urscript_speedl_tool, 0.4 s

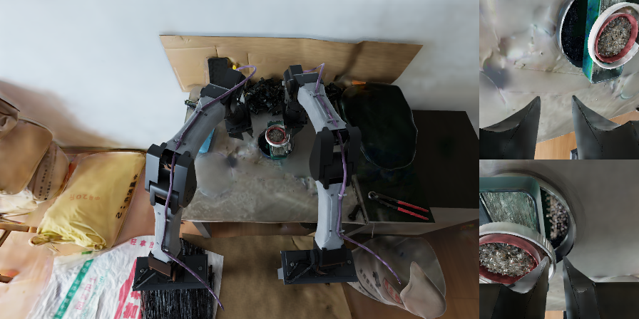R 182 776 496, 1 99 13, 100 -1 4, 14. L 20 724 457, 35 90 26, 93 -37 4, 33. Camera 857, 0 89 45, 100 0 0

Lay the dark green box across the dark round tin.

speedl(in_tool([0.016, -0.001, -0.107, 0.03, 0.24, 0.01]), a=5) # right
rq_move(216) # right
speedl(in_tool([0.000, 0.000, 0.000, 0.00, 0.00, 0.00]), a=5) # left
rq_move(160) # left
